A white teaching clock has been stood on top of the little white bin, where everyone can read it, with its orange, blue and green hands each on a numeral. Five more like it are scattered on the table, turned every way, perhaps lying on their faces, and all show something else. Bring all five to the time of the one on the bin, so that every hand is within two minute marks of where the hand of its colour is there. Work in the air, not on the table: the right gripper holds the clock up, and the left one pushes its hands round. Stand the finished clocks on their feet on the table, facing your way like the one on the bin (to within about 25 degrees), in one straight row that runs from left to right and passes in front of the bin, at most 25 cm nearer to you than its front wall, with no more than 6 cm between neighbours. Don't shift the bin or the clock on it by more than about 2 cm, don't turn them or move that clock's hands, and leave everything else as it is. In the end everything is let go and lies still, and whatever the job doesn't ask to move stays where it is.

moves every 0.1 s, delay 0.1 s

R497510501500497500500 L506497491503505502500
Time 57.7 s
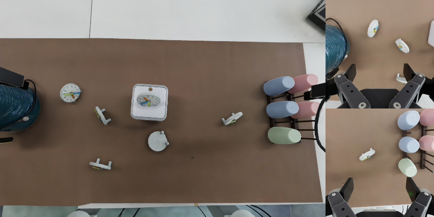C582 R604598270500600503600500491087e603548149 L402603281499600499599501489088e400552163

R494520503499494500500 L513494483506510504500
R489538506499489500500 L520490471509517506500
R486553508498485500500 L522486460512520508500
R483564509498482500500 L521484452513522509500
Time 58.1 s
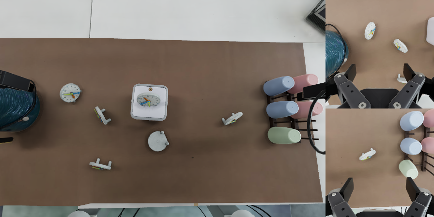C582 R602602270500600503600500494087e603549150 L406602280498600502598502482088e401551160

R482568508498480500500 L520484448514523510500
R482568508498479500500 L518486447515523510500
R482567507498479500500 L518489449515523510500
R482566507498479500500 L518490450515523510500
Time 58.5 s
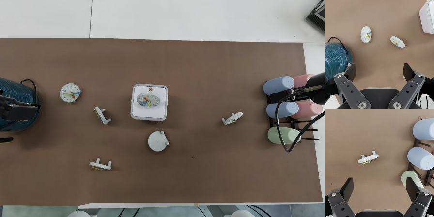C582 R596624274501600500599499515087e602550154 L416596268493598517590513459088e401547139

R482566507498479500500 L517491452515523510500
R483560507498481500500 L517490453515523510500
R485555507498483500500 L517489454515523510500
R489544506499486500500 L518489455515523510500
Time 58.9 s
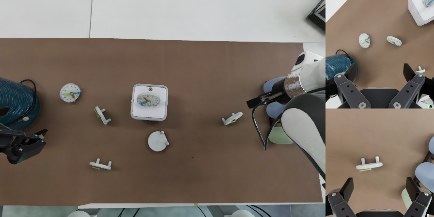C582 R591643276501600497594500534087e600552160 L425592256492595531577526442088e398548120

R491536505499487500500 L518488455516523510500
R495521503500491500500 L518488456516523510500
R498510502501494500500 L518488456516523510500
R500503501501497500500 L518488456516523510500
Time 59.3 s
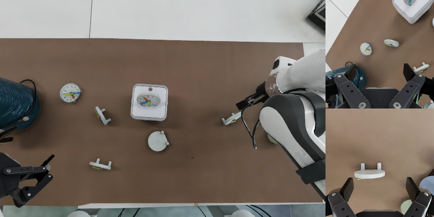C582 R588654278501600495590501543087e599554165 L432589245494590543562537431088e394552106

L518487456516523510500
L517487457516522509500
L517487458516522509500
R502500499 L514488462515520508500
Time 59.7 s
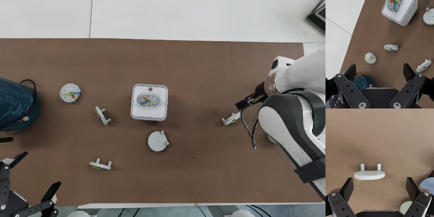C582 R587654278501600496590501544087e599554166 L440585234499583555542551424088e387559094

R502500498 L512490466514518508500
R502500498 L505493477511512506500
R502500498 L499497487508507504500
R502499498 L495498495506503502500
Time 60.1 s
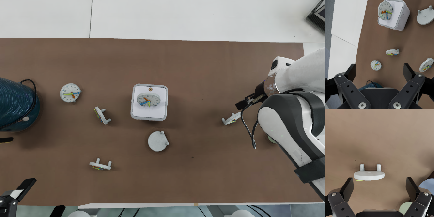C582 R587654278501600496589501545087e599554166 L447581223506577564523561424088e379566086

R502499498 L494499499505501502500
R502498498 L494498499504501502500
R502498498 L493498499504501502500
R501498498 L494498498503501501500
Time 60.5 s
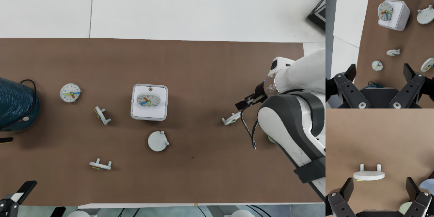C582 R587655278501600496589501545087e599554166 L447581223506576565522562425088e378567085

R501498499 L495498497
L496499497
L498499499
hold
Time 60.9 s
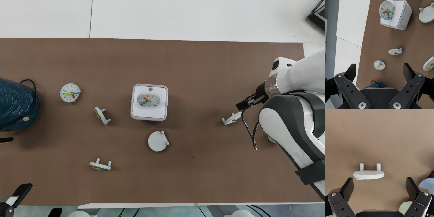C582 R588654278501600496589500545087e599554165 L445581222505574567521565427088e377569083

hold
L501501502
L502501501
L502500501
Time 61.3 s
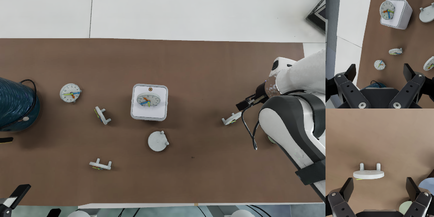C582 R588654278502600496589500545087e599554165 L445581222506574567521565427088e377570083

L502500501
L502500502
L501500502
L501500502
L501500502
L501500502
L501500502
L501500502
L501500502
L501500501
hold
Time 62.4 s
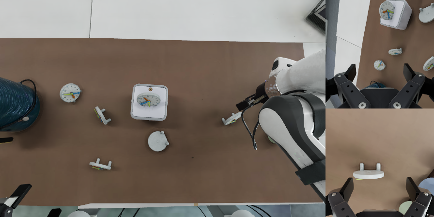C582 R588654278502600496589500545087e599554165 L445581222506574567520565427088e377569083

hold
L501498501
L501498501
L501498500
R498510497495500497500 L501498500
R496519495491500495500
R493532492485500492500
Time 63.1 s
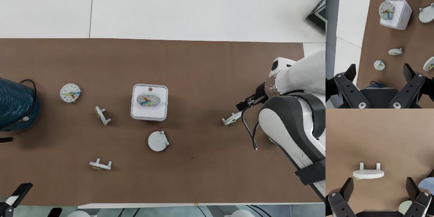C582 R588655277503600495589500546087e599554166 L445581222506574567520565427088e377569083

R490541493481501490500
R488546496479502489500
R487546500479502488500
R490535505484502491500
